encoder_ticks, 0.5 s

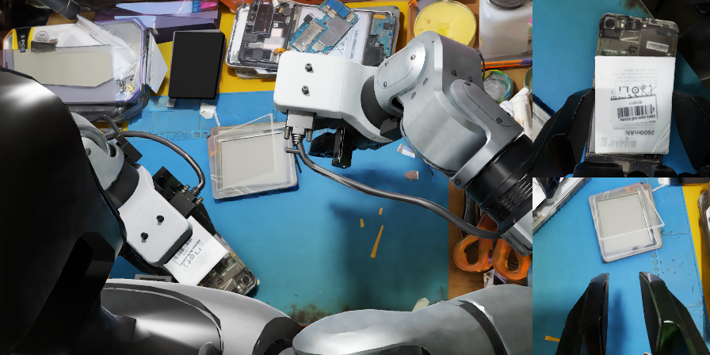R joints -44 -50 30 -21 19 44 65, 232 -50 83, -4 67 -74, 100 -3 -8, 20. L joints -45 69 -57 -38 -5 24 -70, 121 84 37, -34 -36 -87, -80 60 6, 55. Camera 5 -201 729, 26 28 -92, 13 -96 -26
1548,1477,2386,1807,2261,2546,2789,20,1533,2838,1397,1618,1994,2319,1249,55

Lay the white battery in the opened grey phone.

1511,1480,2422,1794,2222,2572,2772,20,1503,2829,1375,1655,2038,2253,1212,44
